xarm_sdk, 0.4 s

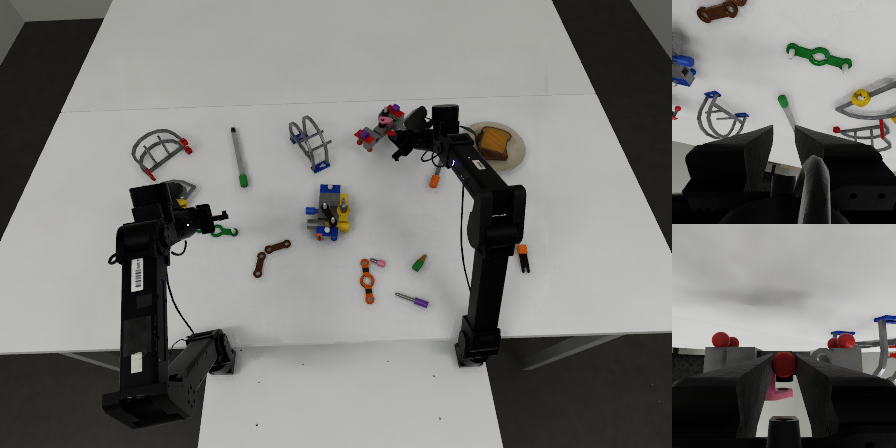R 572 -160 76, 61 61 -51, -71 70 -1, 20. L 271 305 173, 64 -14 -76, -2 98 -19, 21. Camera -170 9 908, 49 0 -87, -3 -100 -2
right.set_servo_cartesian([571.7, -160.0, 75.6, -178.5, 59.2, -133.4])
right.set_gripper_position(194)
left.set_servo_cartesian([270.7, 304.5, 173.5, -165.6, 38.8, -169.9])
left.set_gripper_position(204)

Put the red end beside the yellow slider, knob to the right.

right.set_servo_cartesian([505.0, -141.5, 81.2, -178.4, 55.7, -119.8])
right.set_gripper_position(0)
left.set_servo_cartesian([270.7, 304.5, 173.6, -165.8, 38.8, -170.0])
